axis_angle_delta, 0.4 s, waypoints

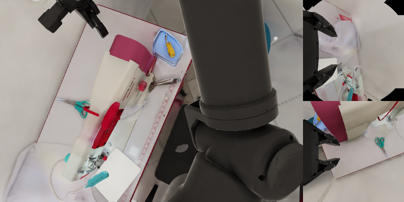R 511 -385 178, 5 15 -99, 94 -34 0, 54. L 272 332 214, 80 -22 -56, -26 -96 0, 108. Camera 96 -239 816, 18 3 -98, -90 -40 -18

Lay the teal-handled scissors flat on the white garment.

right position: 4.0 12.5 -4.9; rotation: 0.17 -0.08 -0.98 25.1; gripper: 5.5
